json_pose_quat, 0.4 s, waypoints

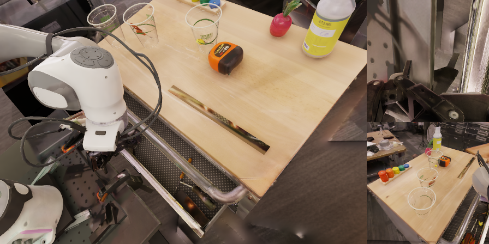R 227 -28 -97, -39 -1 -92, 92 3 -39, 87. Camera 320 -372 451, 20 46 -86, 71 -68 -20
{"arm": {"position": [0.227, -0.028, -0.097], "rotation": [0.142, -0.682, -0.704, 0.142], "gripper": 0.087}}

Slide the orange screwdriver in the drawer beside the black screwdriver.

{"arm": {"position": [0.222, -0.033, -0.098], "rotation": [0.140, -0.680, -0.699, 0.170]}}
